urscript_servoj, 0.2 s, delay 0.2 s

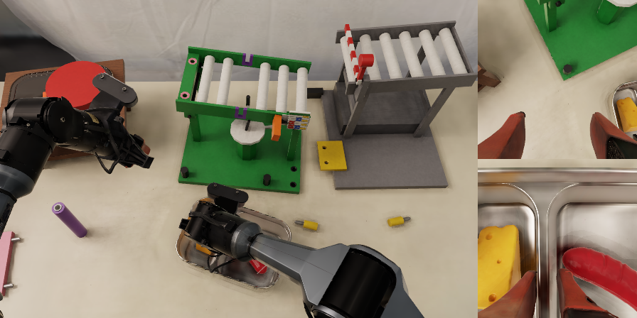R joints 56 122 -86 -14 56 83, 280 15 46, 22 -10 -97, -36 -93 2, 18. L joints -7 95 -86 -14 62 27, 390 177 246, 39 -26 -88, -55 -83 0, 49. Camera -2 -8 849, 51 -1 -86, -2 -100 0
servoj([0.9854, 2.1223, -1.4925, -0.2493, 0.9688, 1.4554]) # right
rq_move(210) # right
servoj([-0.1225, 1.6550, -1.5080, -0.2365, 1.0777, 0.4781]) # left
rq_move(134) # left

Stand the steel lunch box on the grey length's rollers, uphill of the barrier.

servoj([0.9763, 2.1203, -1.4781, -0.2418, 0.9422, 1.4574]) # right
rq_move(227) # right
rq_move(132) # left
